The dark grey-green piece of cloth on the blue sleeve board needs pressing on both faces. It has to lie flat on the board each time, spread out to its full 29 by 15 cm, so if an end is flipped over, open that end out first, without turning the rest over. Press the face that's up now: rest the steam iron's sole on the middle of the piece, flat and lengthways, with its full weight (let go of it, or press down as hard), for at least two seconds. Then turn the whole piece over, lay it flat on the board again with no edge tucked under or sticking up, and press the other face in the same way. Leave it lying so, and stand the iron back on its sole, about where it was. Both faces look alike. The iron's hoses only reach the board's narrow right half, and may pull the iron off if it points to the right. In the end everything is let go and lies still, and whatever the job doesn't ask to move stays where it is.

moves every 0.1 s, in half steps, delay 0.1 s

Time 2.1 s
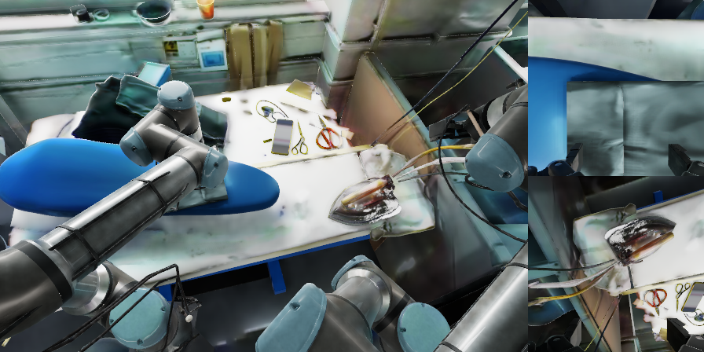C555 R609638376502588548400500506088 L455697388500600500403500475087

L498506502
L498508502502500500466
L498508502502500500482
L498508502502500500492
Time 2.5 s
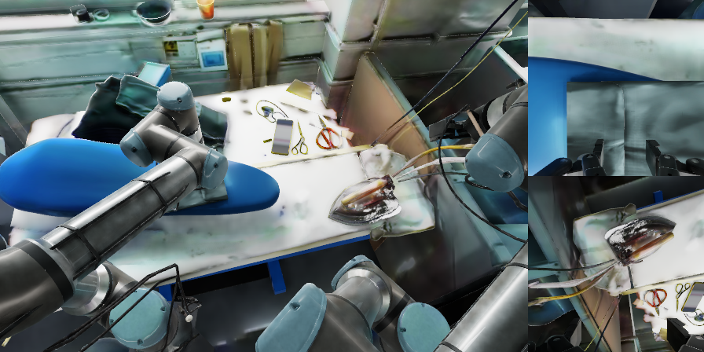C555 R609638376502588548400500506088 L455698388500600500403500475047

L498508504500500500492
L498508504
L498506504
L498506502
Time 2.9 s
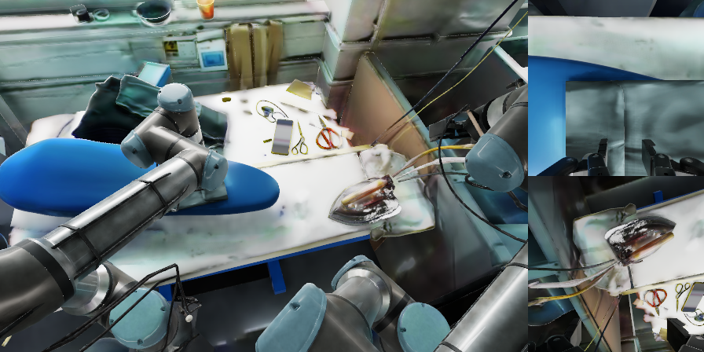C555 R609638376502588548400500506088 L455699389500600500403500475039

L498506502
L498506502
L498508502
L498508502
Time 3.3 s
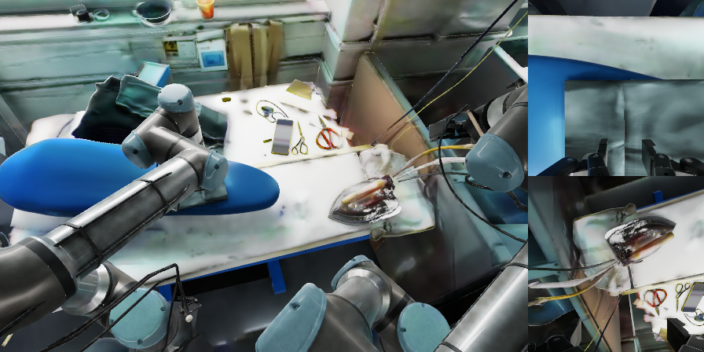C555 R609638376502588548400500506088 L455700389500600500403500475039

L498508502
L498508502
L498508502
L498508502
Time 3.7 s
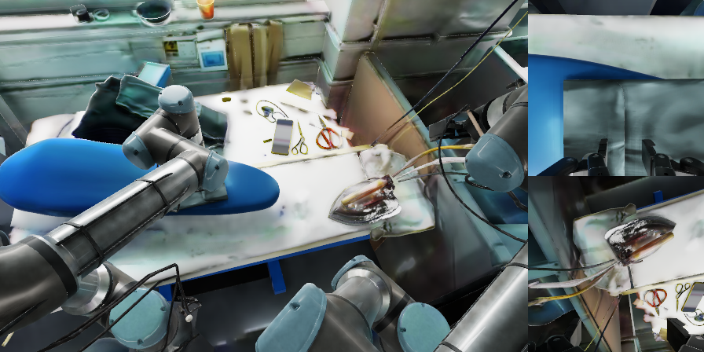C555 R609638376502588548400500506088 L455700389500600500403500475039

L498506502
L498506502
L498506500
L498508500
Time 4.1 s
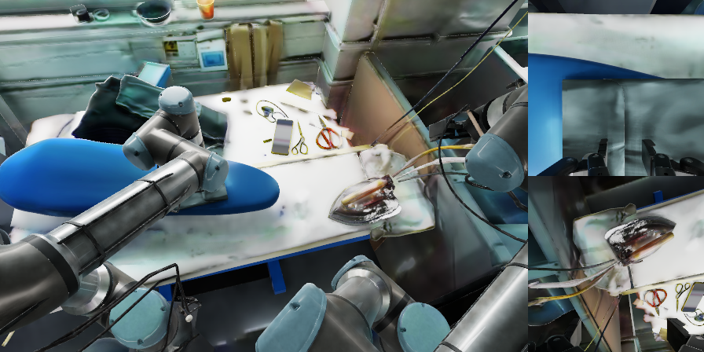C555 R609638376502588548400500506088 L455701389500600500403500475039

L498508500
L498508502
L500508502
L500508502
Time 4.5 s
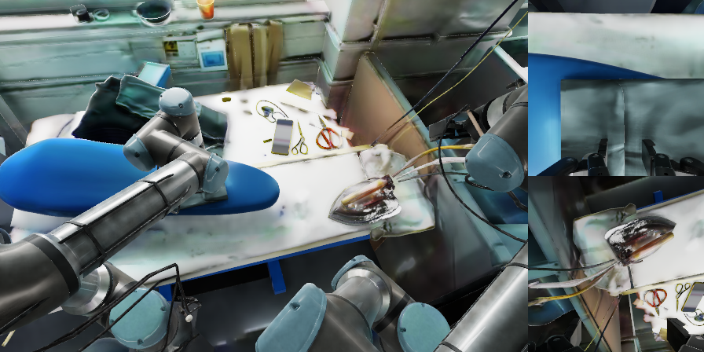C555 R609638376502588548400500506088 L455702389500600500403500475039

L500508502
L498508500
L498508500
L498508500
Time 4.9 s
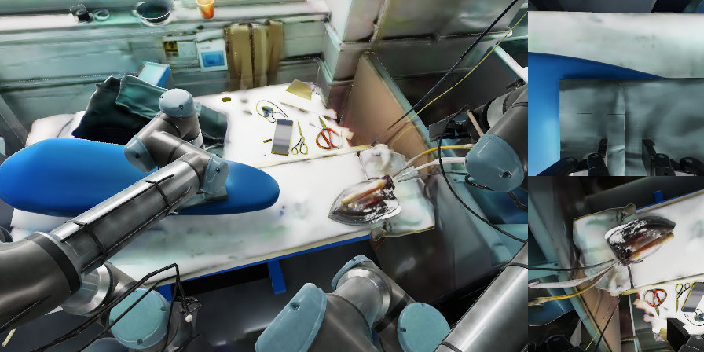C555 R609638376502588548400500506088 L455703389500600500403500475039

L498508500
L498508500
L500500500
L500500500
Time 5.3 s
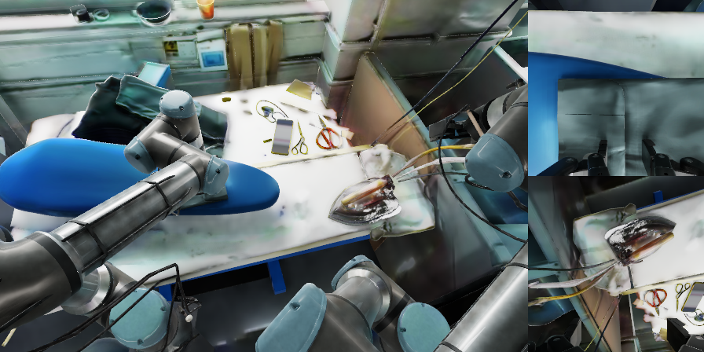C555 R609638376502588548400500506088 L455704389500600500403500475039

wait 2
L500494500
L500490500
L500490500
L500490502
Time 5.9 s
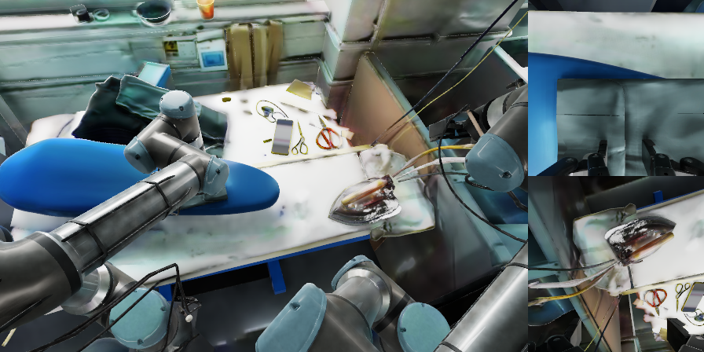C555 R609638376502588548400500506088 L454704388500600499403500475039

L500492502
L500494502
L500496502
L500496502
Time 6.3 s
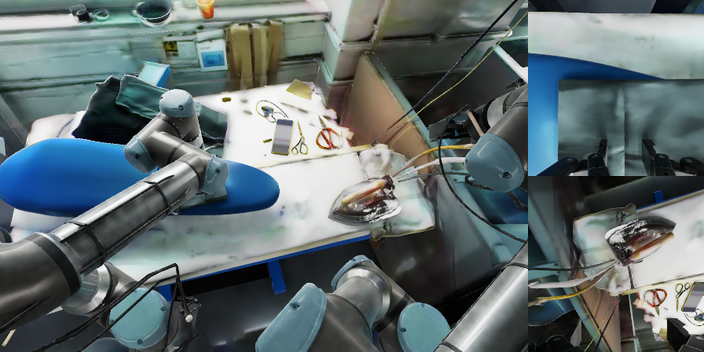C555 R609638376502588548400500506088 L454703389500600499403500475039

L500496504
L500498502
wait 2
L500500500500500500461
L500500500500500500461
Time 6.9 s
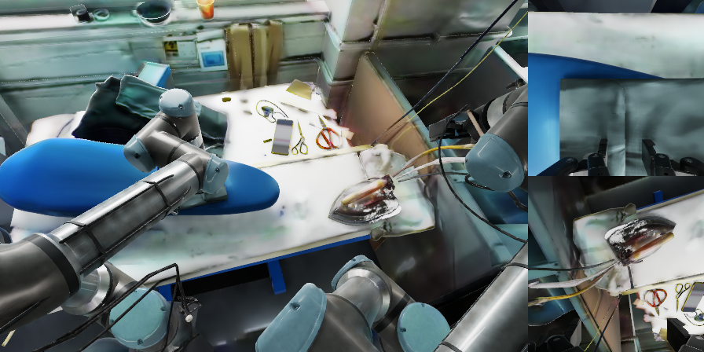C555 R609638376502588548400500506088 L455703389500600500403500475039

L500500500500500500461
hold
L500500500500500500475
L500500500500500500490
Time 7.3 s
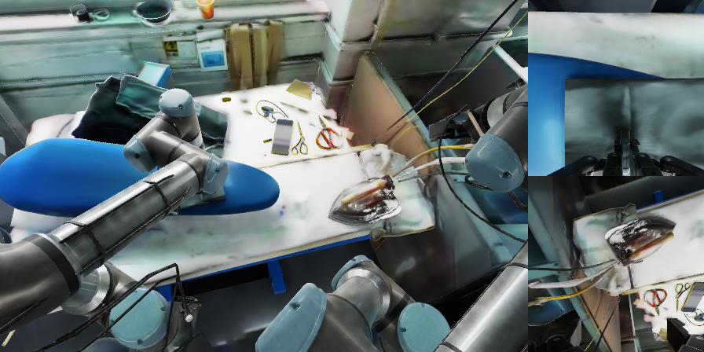C555 R609638376502588548400500506088 L455703389500600500403500475009

L500500500500500500490
L500500500500500500490
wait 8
L498500504500510500490
L496500508500518500490
L495498512500526500490
L495498516500532500490
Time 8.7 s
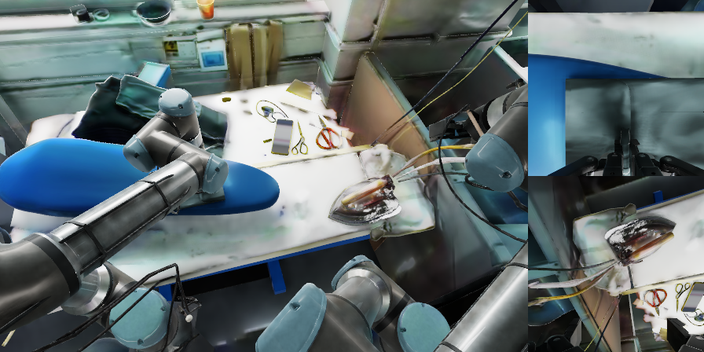C555 R609638376502588548400500506088 L454702389500600500402500479009

L493498518500534500490
L493498518500536500490
L493498518500536502490
L493498518500536502490
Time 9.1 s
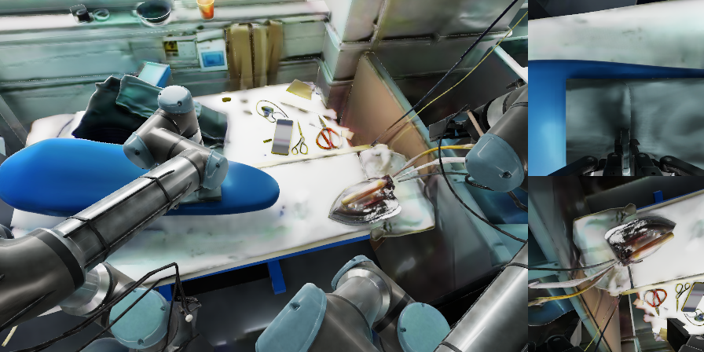C555 R609638376502588548400500506088 L454702391500600500400500494009

L499480514500528502490
L502460508500520504490
L512444503500512506490
L520434501501506510490
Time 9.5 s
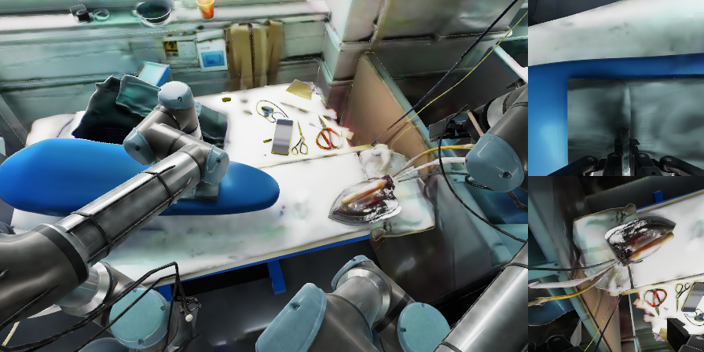C555 R609638376502588548400500506088 L453699393499600500400499505009

L532430498501504514490
L540430498501502516490
L546438497501500520490
L550446497501500524490
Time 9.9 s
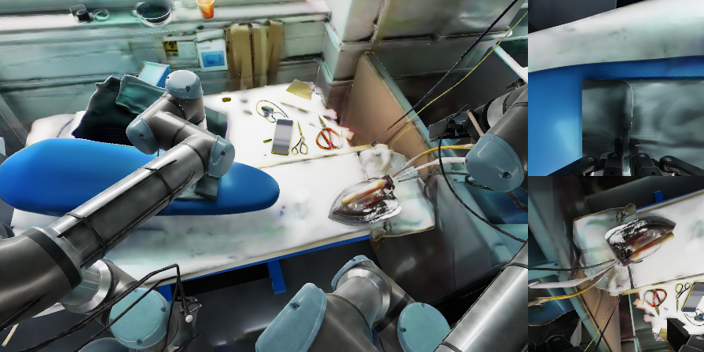C555 R609638376502588548400500506088 L457691393493600500400493506009

L550460497502500528490
L550472497502500530490
L540482498502500526490
L540486498502500526490
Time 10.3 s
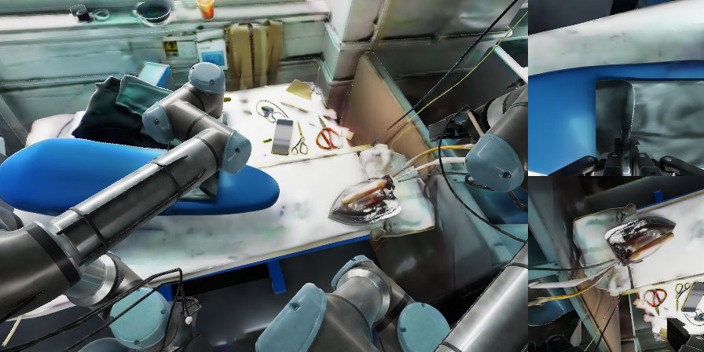C555 R609638376502588548400500506088 L463686393482598501402482506009

L540490498502500526490
L536492498501500522490
L538498498502500528490
L540504498502500532490
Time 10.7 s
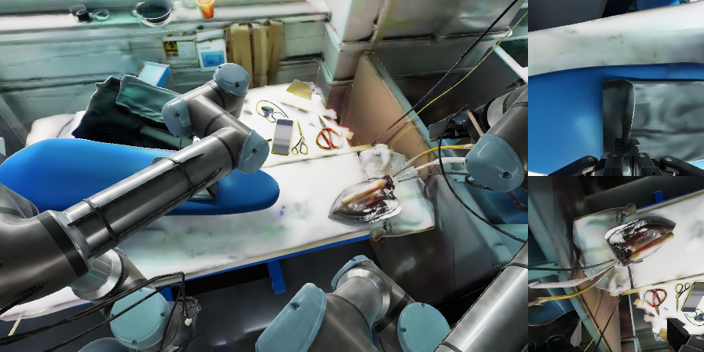C555 R609638376502588548400500506088 L467685392472596502404472505009

L536506498500500534490
L538510498500500538491
L540510498502500540490
L538510496502502538490
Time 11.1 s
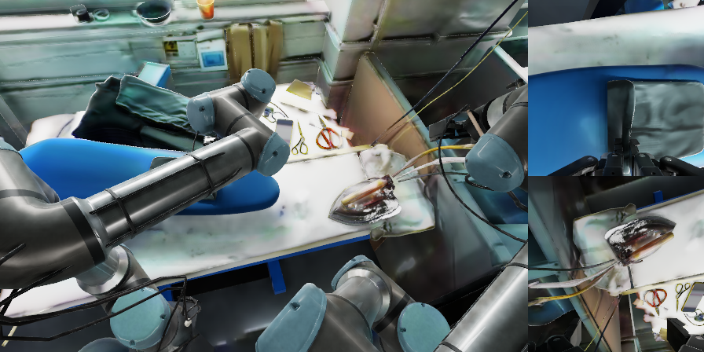C555 R609638376502588548400500506088 L471686392459591502409459505009

L540512496502502540490
L542514497502502540490
L540514498502500538490
L540516498502500540490
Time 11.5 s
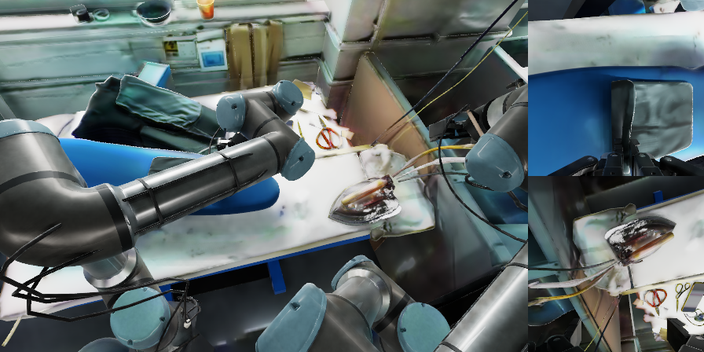C555 R609638376502588548400500506088 L476687392445583503417444505009

L540516498502500538490
L538518498502500538490
L530514498502500530490
L528514498502500528490
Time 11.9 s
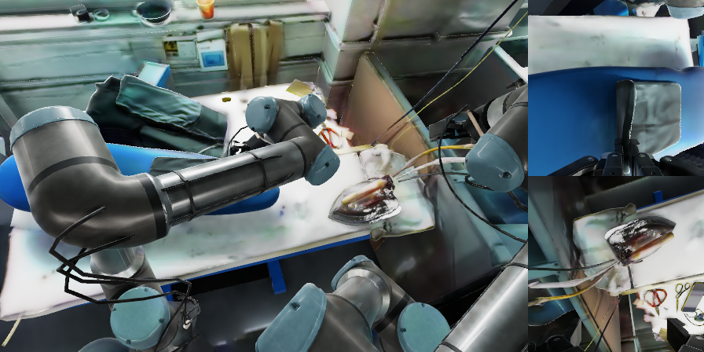C555 R609638376502588548400500506088 L480689392432574504427432504009

L526514498501502524490
L526516496501502524490
L524516497501502522490
L524516497501500522491
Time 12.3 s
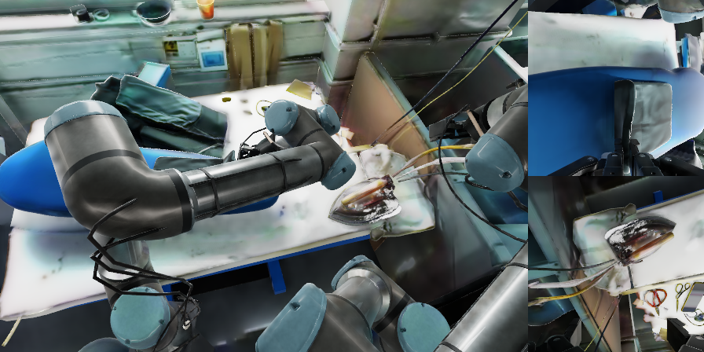C555 R609638376502588548400500506088 L483691392425566504434425504009

L520514499501500518490
L518514499501500516490
L516512499501500514490
L514512499501500512491
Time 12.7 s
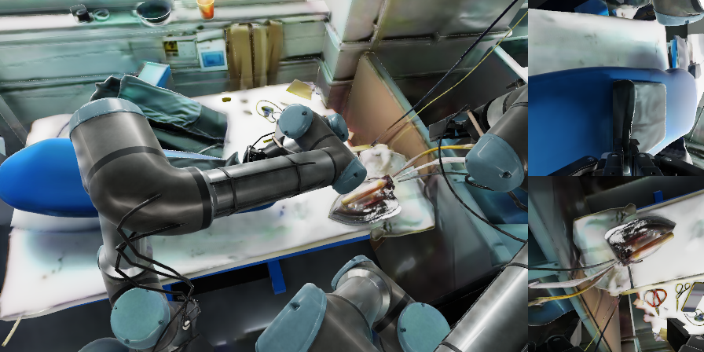C555 R609638376502588548400500506088 L485692391421561505439421503009

L514512499501500512490
L512512497501500510490
L512510497501500510490
L510510497500500508490
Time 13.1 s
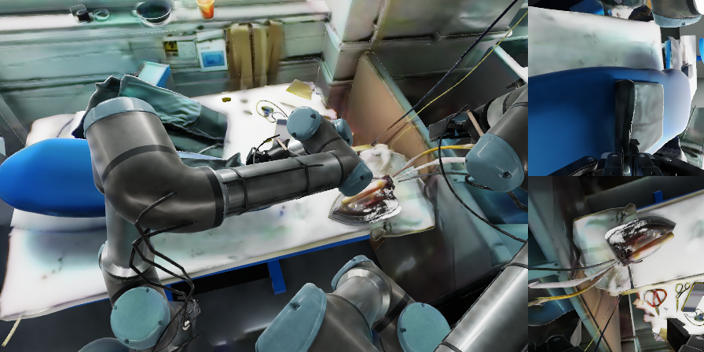C555 R609638376502588548400500506088 L487693391418557505443418503009

L510508499500500508490
L508508500500502508490
L508508500500502506490
L508508500500502506491
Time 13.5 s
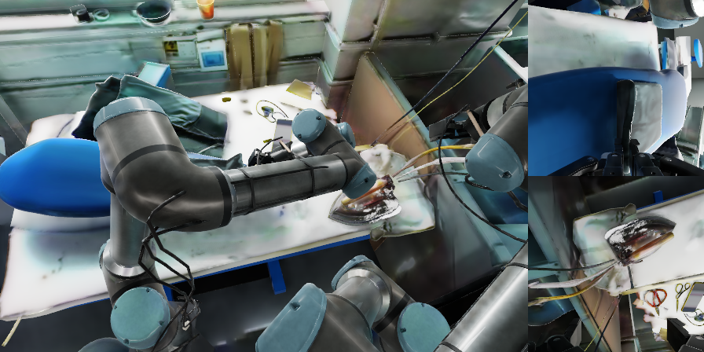C555 R609638376502588548400500506088 L488694391416555505445416503009

L508508500500500506490
L508506498498500506491
L508506498498500506491
L508506498498500506490
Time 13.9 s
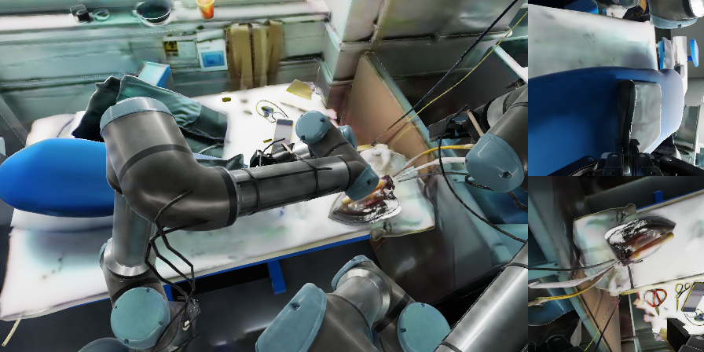C555 R609638376502588548400500506088 L488695391415553505447415503009

L508508498500500506491
L508508498
L506508498500500506490
L506506500
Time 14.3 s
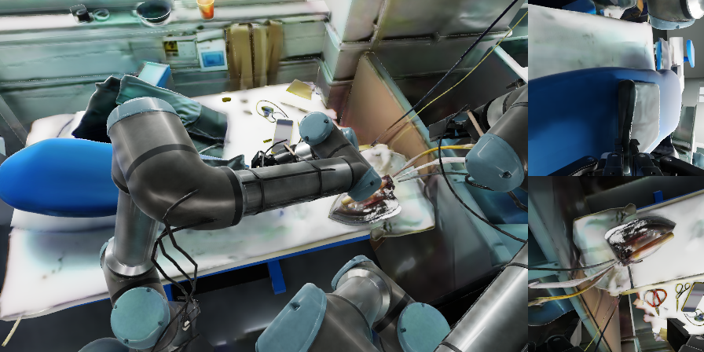C555 R609638376502588548400500506088 L489696391414551505449414503009

L504504500
hold
hold
hold
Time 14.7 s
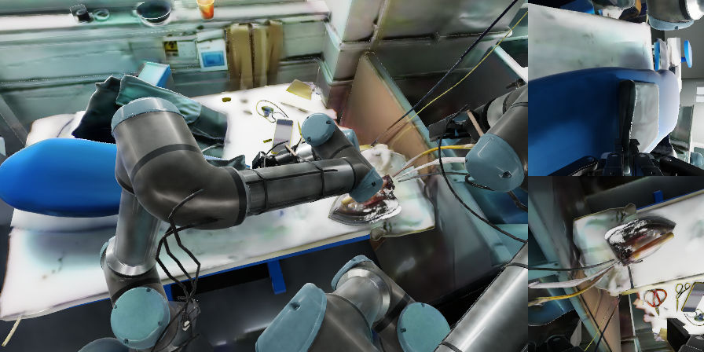C555 R609638376502588548400500506088 L490696391413550505450413503009

hold
L502500500500500500517
L500500500500500500517
L500500500500500500517
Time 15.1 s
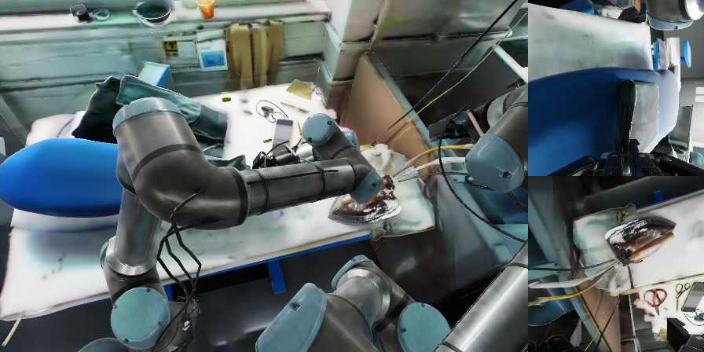C555 R609638376502588548400500506088 L490696391413550505451413503009

L500500500500500500517
L500500500500500500509
hold
hold
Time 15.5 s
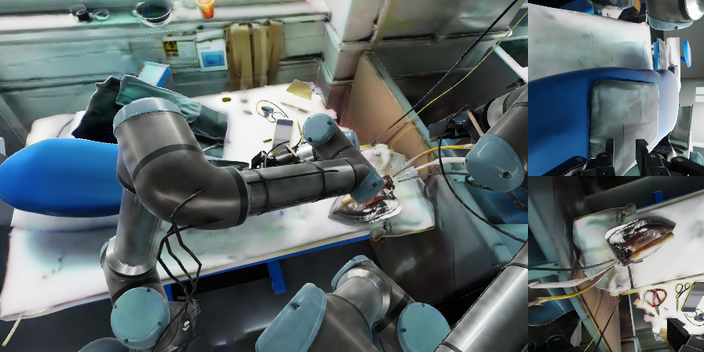C555 R609638376502588548400500506088 L490696391413550505451413503026

hold
hold
hold
hold
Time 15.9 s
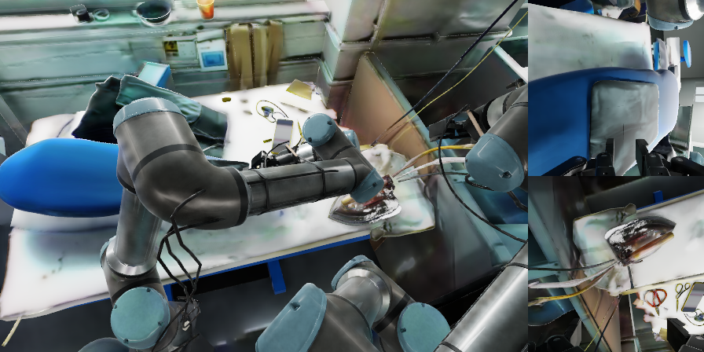C555 R609638376502588548400500506088 L490696391413550505451413503026

hold
L534474498500500498500
L568450496500500496500
L574428495499500480500
L572416494498500464500
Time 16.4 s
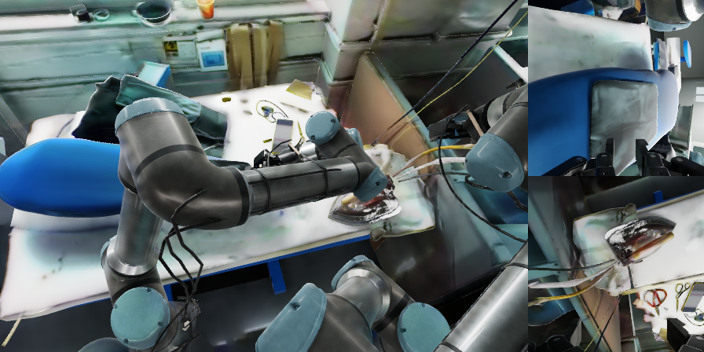C555 R609638376502588548400500506088 L494693391414551505449414503026

L556402495497500450500
L546390495498502442500
L538384498498502436500
L532378498498502434500
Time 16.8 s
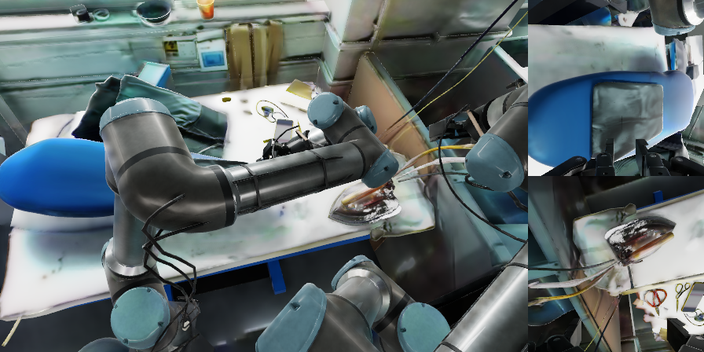C555 R609638376502588548400500506088 L501681390426567504433426504026

L524406499497500450500
L516434499498500466500
L508460500499500480500
L504480502499500490500
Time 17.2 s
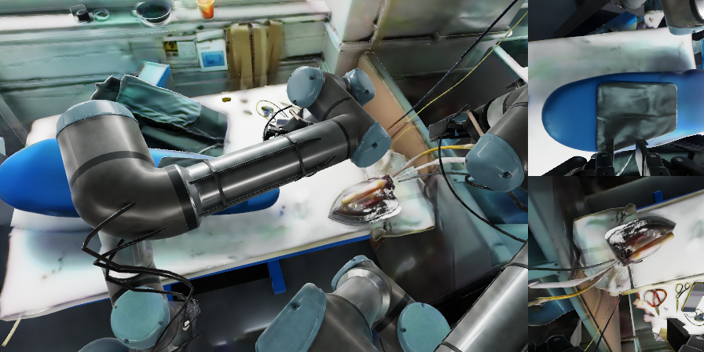C555 R609638376502588548400500506088 L504671390440580504420440505026

L500488502
L500494502
hold
hold
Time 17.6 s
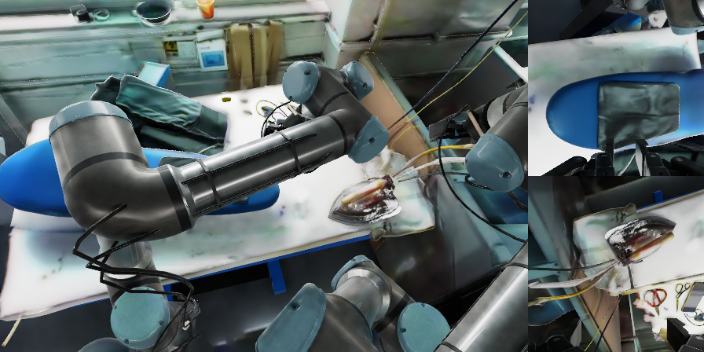C555 R609638376502588548400500506088 L504669390442582504419442505026

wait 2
L494502500
L480506505494498498500
L459510513488494495500
L431516518477490489500
L405520524469488484500
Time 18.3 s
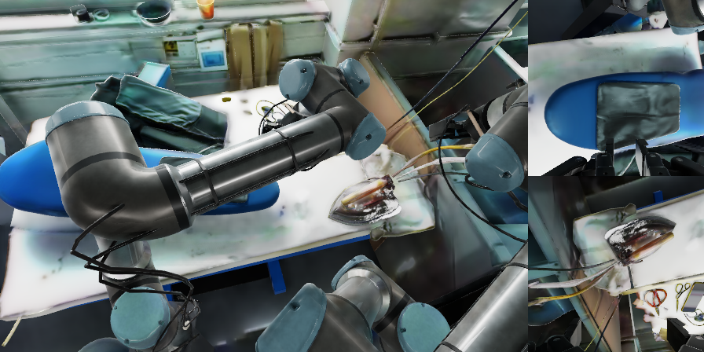C555 R609638376502588548400500506088 L501670391444583500418444506026

L380524529460484476500
L358526531456484467500
L340526530453482459500
L325526529455482449500
